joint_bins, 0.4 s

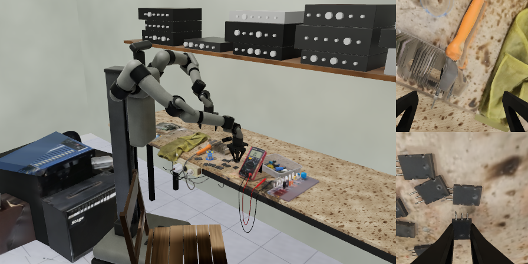R joints -46 -7 -53 -46 -52 -15 -73, 510 76 19, 0 0 -100, 56 83 0, 17. L joints -54 74 -73 -140 -6 57 -58, 303 194 136, -2 0 -100, -100 -3 2, 89. Camera 943 -1639 819, -34 88 -34, 93 36 0

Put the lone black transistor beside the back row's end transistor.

129 124 132 135 124 125 128 87 128 128 128 128 128 128 128 253
